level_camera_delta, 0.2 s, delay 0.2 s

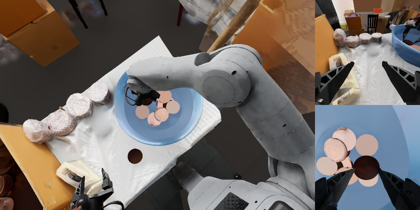R -61 760 244, 0 100 0, -94 0 33, 69. L -263 663 -113, -32 59 74, 91 -1 40, 82. Camera 831, 0 97 26, 100 0 0

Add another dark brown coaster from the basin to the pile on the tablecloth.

R498481500500500501489
